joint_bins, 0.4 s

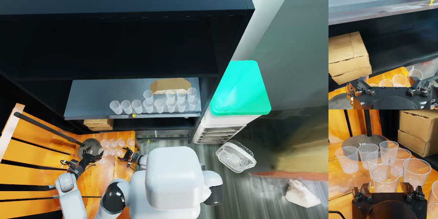R joints -46 88 -46 74 19 -17 8, 305 346 35, 38 78 -51, 90 -44 0, 69. L joints 114 -60 -83 -114 -28 23 54, 297 440 250, 74 -33 -58, -39 -92 1, 88. Camera -3 -12 1447, 43 -1 -90, -6 -100 -1

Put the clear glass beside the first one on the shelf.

128 128 128 127 128 130 127 123 128 128 128 128 128 128 128 255
